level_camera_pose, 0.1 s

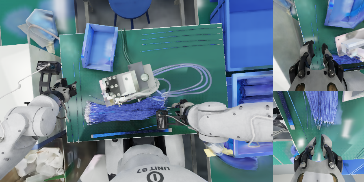R 175 700 -76, -17 98 3, -9 -5 100, 15. L -265 655 28, 6 90 44, 100 -5 -3, 25. Camera 750, 0 100 0, 100 0 0
R544675231483598503491495600015 L434664257506590544600495497025

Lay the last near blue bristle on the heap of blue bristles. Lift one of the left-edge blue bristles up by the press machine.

R552675231483598502489496599015 L432665251504593537600495501024
